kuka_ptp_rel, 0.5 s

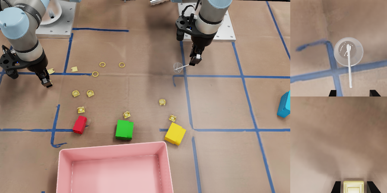R joints 80 -86 143 -148 -90 53, 359 -303 14, 0 1 -100, -89 -46 0, 29. L joints -86 -74 -145 -52 89 105, 294 256 84, 0 -3 -100, -98 18 0, 36. Camera 866 16 804, -49 6 -87, 2 100 6

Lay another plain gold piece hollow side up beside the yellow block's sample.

R: PTP_REL {A1 -0.07, A2 0.03, A3 0.00, A4 -0.09, A5 -0.02, A6 -0.06}
R: GRIP(12.1)
L: GRIP(36.5)
